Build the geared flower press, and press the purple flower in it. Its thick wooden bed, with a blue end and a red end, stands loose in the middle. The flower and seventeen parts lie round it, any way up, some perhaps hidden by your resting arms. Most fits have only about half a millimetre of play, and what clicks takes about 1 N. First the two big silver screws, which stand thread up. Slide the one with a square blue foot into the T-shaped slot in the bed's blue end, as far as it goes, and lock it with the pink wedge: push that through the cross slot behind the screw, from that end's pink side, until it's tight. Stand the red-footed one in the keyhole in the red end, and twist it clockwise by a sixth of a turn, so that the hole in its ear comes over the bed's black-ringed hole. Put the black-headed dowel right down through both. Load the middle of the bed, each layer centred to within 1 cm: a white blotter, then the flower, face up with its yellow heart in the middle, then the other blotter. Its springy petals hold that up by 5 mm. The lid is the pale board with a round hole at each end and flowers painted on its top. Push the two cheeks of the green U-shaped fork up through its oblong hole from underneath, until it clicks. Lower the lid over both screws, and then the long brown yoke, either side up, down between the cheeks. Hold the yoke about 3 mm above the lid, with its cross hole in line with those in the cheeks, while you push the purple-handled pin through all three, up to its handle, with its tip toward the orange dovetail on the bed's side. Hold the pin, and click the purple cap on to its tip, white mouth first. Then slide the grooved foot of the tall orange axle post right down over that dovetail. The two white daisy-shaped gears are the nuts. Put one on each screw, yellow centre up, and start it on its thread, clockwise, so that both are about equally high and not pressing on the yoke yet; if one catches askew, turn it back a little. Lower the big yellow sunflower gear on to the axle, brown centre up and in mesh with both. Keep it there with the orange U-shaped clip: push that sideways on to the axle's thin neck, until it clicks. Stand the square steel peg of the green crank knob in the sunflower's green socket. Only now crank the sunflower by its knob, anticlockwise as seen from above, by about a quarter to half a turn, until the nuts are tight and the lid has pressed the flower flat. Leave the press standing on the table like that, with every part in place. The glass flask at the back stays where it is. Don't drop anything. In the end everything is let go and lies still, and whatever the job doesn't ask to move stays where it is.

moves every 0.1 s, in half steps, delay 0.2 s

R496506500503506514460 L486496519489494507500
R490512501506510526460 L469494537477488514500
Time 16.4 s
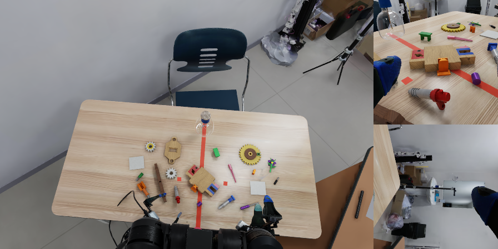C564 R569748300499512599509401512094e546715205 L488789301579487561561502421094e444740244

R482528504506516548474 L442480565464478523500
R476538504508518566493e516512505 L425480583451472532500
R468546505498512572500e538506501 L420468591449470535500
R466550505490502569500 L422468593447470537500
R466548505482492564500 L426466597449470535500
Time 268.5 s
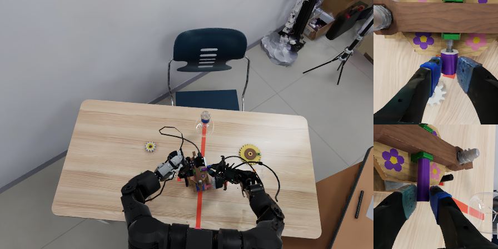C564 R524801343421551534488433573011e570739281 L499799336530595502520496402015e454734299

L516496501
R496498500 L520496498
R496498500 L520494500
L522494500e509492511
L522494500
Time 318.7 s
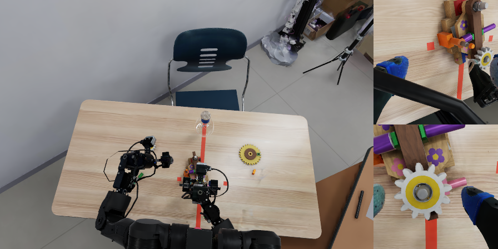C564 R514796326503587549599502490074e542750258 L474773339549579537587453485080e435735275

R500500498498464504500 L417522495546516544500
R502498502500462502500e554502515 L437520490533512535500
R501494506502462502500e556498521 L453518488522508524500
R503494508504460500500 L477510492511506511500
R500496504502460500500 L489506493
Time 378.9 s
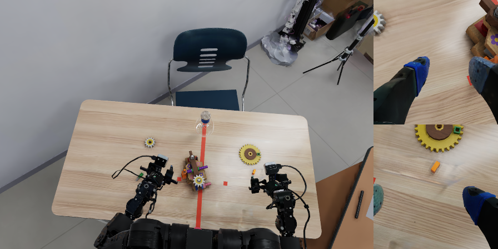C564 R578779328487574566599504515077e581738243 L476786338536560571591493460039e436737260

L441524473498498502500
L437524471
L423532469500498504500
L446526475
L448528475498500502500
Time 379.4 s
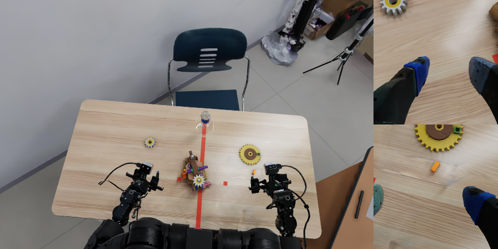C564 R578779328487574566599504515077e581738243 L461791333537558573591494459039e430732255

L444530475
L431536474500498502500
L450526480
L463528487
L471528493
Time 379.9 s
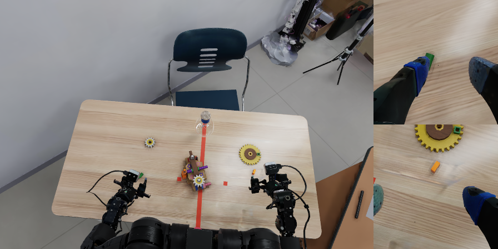C564 R578779328487574566599504515077e581738243 L449797327537558573591493459039e429729253

L475528494502500502500
L486522495
L488520495
L492514497
L496514498
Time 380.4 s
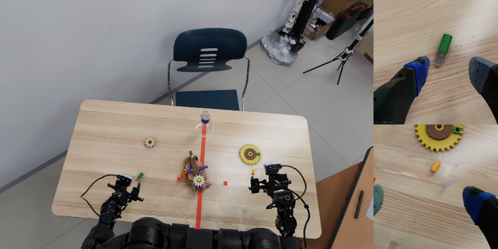C564 R578779328487574566599504515077e581738243 L443803326536557574591495459039e430731255

L496516498
L496516500
L496516500500500498500
L500510500
L500506500
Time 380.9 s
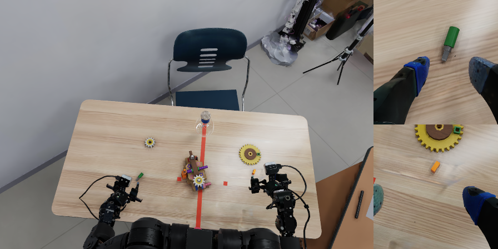C564 R578779328487574566599504515077e581738243 L442806326537557574591494459039e431733256

hold
L502504498
L502504496
L502504496
hold
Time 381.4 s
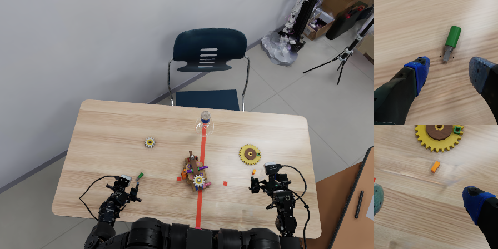C564 R578779328487574566599504515077e581738243 L441806326537557574591494459039e432733257

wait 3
L502504502504502502500
L503510506506504503500
L503514508504504504500
L503510512504504502500
L503510512506504501500
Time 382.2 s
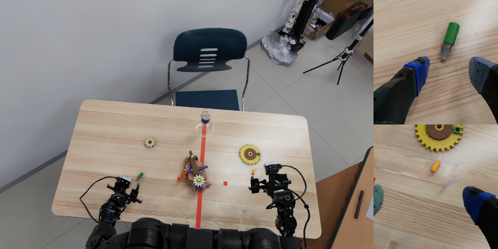C564 R578779328487574566599504515077e581738243 L442809326538556574590497456039e433735258

L503510512506504501500
L505508510
L503508510
L503510510
L503512510
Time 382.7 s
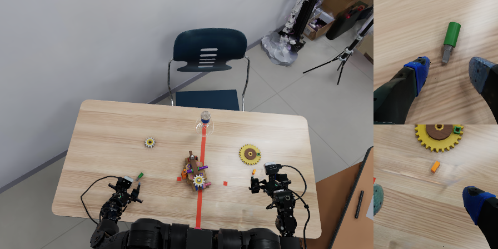C564 R578779328487574566599504515077e581738243 L442812328539554575589499454039e435737262

L505508512
L503508512
L503508510
L503504508502500500461
L502500504502500500461
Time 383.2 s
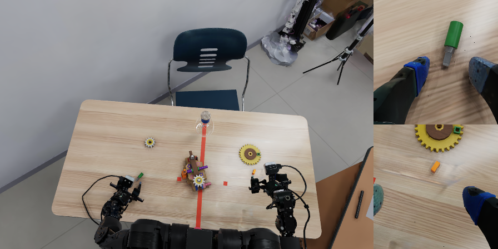C564 R578779328487574566599504515077e581738243 L443814330539554575589499454039e437739264

L500502500500500502475
L498500500500500502494
L500500502500500500494
L498500502500500500494
hold
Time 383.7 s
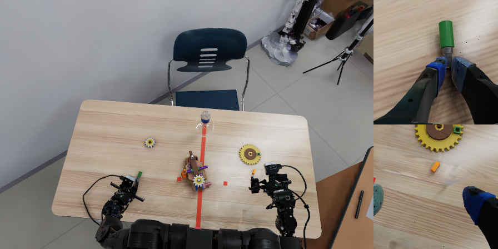C564 R578779328487574566599504515077e581738243 L443815330540553575589499454006e438740265

hold
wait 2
L498482504501502508494
L495462508501506514494
L498456522502516528494
L497462532502522542494
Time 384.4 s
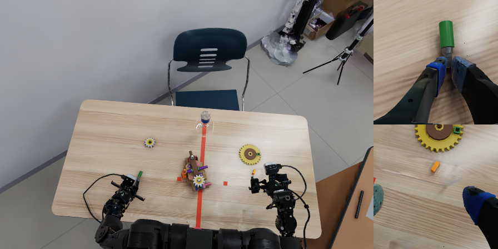C564 R578779328487574566599504515077e581738243 L444812331539555574587503451006e436738265

L510468545505532552494
L513474555505536558494
L511474561505536560494
L512470565507536562494
L516472567507538562494
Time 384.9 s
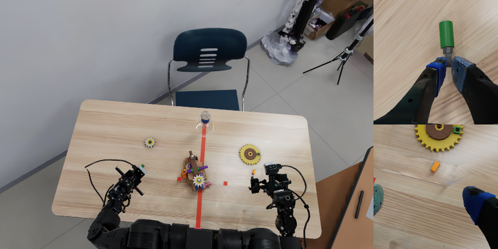C564 R578779328487574566599504515077e581738243 L442807341527571565561539431006e432734268

L522474566507538560494
L522474566507536558494
L522474564507536558494
L518472567507536560494
L516474565505536562494
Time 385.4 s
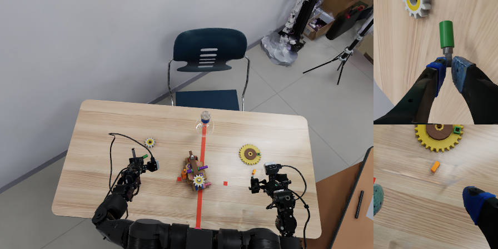C564 R578779328487574566599504515077e581738243 L443801356505578562505562422006e435733280

L518474567505536560494
L520474565507536558494
L517486557506530550494
L518500547506524540494
L515508531502516526494
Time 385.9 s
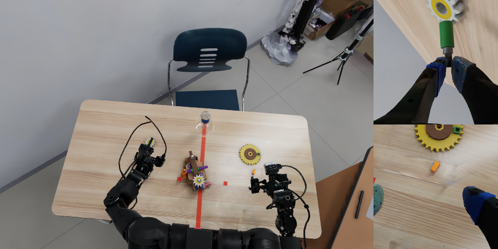C564 R578779328487574566599504515077e581738243 L445794371484573567450552431006e442733292

L514512519501510514494
L507508509500504504494
L504502504
L502498504
hold
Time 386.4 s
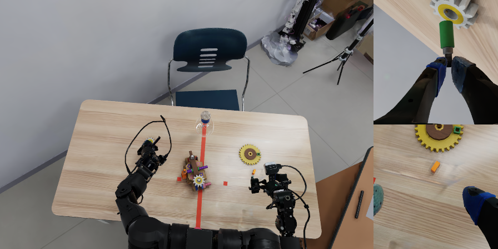C564 R578779328487574566599504515077e581738243 L446796375479570569438545435006e449733297

hold
hold
R479496512500498502500
R458494522500498504500
R421486541503494508500
R396480553503490510500
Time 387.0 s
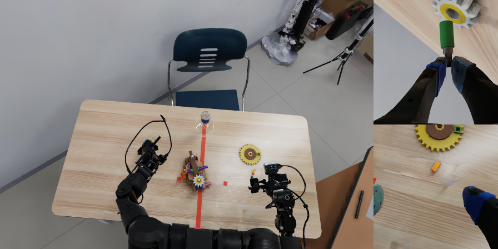C564 R575779330487574566599506514077e579739246 L447796375480570569438545436006e449733297

R387474560505488512500
R391476562505490512500
R391478562503490510500
R391480560503490510500
R391476562503490512500
